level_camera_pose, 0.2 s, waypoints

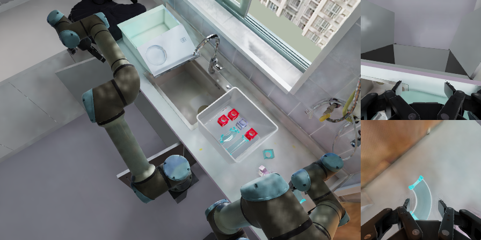R 581 1174 165, -2 98 -21, -100 0 8, 64. L -450 1030 874, 37 93 6, -63 20 75, 88. Camera 1928, 0 91 42, 100 0 0
R645794291498598479400500508064 L388758468537593506437520575088

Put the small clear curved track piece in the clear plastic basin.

R645797291498598479400500508064
